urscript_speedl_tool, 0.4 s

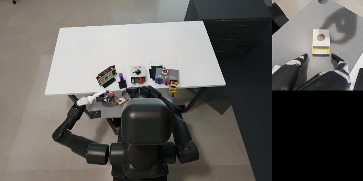R -100 1150 534, -48 76 -43, -67 -1 74, 54, tips 0 86 170, 0 155 180, -12 94 122, -29 102 125, -46 106 121. L -181 1009 474, 91 3 -41, 41 -1 91, 22, tips -2 107 157, -2 156 162, 11 110 106, 31 106 108, 49 108 108. Camera 1174, -1 89 46, 100 1 0

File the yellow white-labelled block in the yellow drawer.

speedl(in_tool([-0.004, 0.002, -0.001, 0.00, 0.00, 0.00]), a=5) # right
rq_move(88) # right
set_thumb([0.000, 0.000, 0.000]) # right
set_index([0.000, 0.000, 0.000]) # right
set_middle([0.000, 0.000, 0.000]) # right
set_ring([0.000, 0.000, 0.000]) # right
set_little([0.000, 0.000, 0.000]) # right
speedl(in_tool([0.002, -0.001, -0.001, 0.01, 0.00, 0.00]), a=5) # left
rq_move(255) # left
set_thumb([0.000, 0.000, 0.000]) # left
set_index([0.000, 0.000, 0.000]) # left
set_middle([0.000, 0.000, 0.000]) # left
set_ring([0.000, 0.000, 0.000]) # left
set_little([0.000, 0.000, 0.000]) # left
